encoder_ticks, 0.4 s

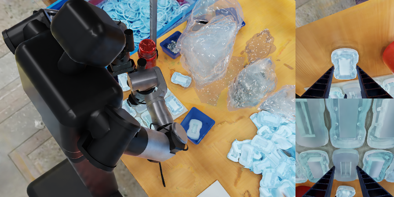R joints -43 -18 61 -95 -38 83 75, 253 33 20, 0 10 -99, -100 4 0, 50. L joints -23 42 -38 -108 47 86 -31, 265 163 24, -2 -10 -100, 96 -29 0, 52. Camera -148 -560 1464, 27 36 -89, 80 -60 0
1557,1838,2740,967,1610,2992,2900,50,1789,2527,1614,818,2582,3022,1696,52

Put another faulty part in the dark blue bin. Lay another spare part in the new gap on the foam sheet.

1547,1830,2735,937,1598,3017,2915,36,1787,2533,1621,800,2589,3038,1688,36
